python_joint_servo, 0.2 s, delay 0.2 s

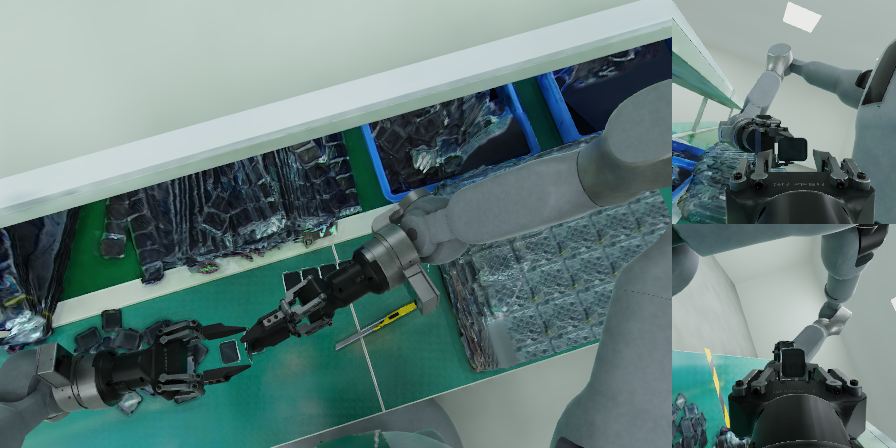R joints -146 -63 61 109 -25 31 58, 235 97 306, -34 94 8, 31 3 95, 28. L joints 153 9 -61 -109 -91 -39 69, 231 112 304, -3 -98 18, -95 8 31, 50. Camera 145 5 1157, 25 -5 -97, -21 -98 0
right.servo_j([-2.553, -1.098, 1.060, 1.903, -0.440, 0.539, 1.010])
right.gripper.move(0.028)
left.servo_j([2.662, 0.163, -1.056, -1.908, -1.590, -0.679, 1.206])
left.gripper.move(0.050)

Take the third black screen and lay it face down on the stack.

right.servo_j([-2.549, -1.086, 1.051, 1.908, -0.446, 0.549, 1.009])
right.gripper.move(0.018)
left.servo_j([2.656, 0.143, -1.057, -1.887, -1.602, -0.667, 1.248])
left.gripper.move(0.052)
